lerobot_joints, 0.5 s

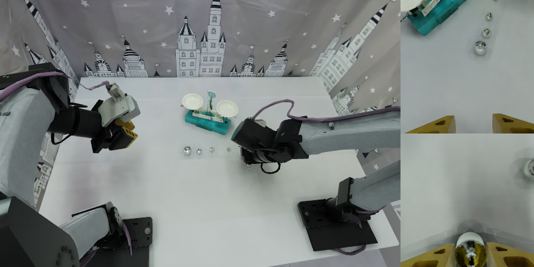R joints 57 91 43 -29 22 57, 203 -105 25, 42 -3 -91, -3 -100 2, 19. L joints 13 68 55 -73 44 83, 209 242 184, 21 -67 -72, -95 -32 1, 25. Camera -73 127 626, 51 -11 -85, -11 -99 6
{"right_j1.pos": 56.9, "right_j2.pos": 91.4, "right_j3.pos": 42.7, "right_j4.pos": -28.8, "right_j5.pos": 21.6, "right_j6.pos": 56.7, "right_grip.pos": 20, "left_j1.pos": 13.4, "left_j2.pos": 68.2, "left_j3.pos": 55.2, "left_j4.pos": -73.1, "left_j5.pos": 44.3, "left_j6.pos": 83.4, "left_grip.pos": 27}

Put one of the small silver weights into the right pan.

{"right_j1.pos": 55.7, "right_j2.pos": 84.5, "right_j3.pos": 57.1, "right_j4.pos": -49.2, "right_j5.pos": 21.0, "right_j6.pos": 53.8, "right_grip.pos": 0, "left_j1.pos": 13.4, "left_j2.pos": 68.2, "left_j3.pos": 55.2, "left_j4.pos": -73.1, "left_j5.pos": 44.3, "left_j6.pos": 83.4, "left_grip.pos": 27}
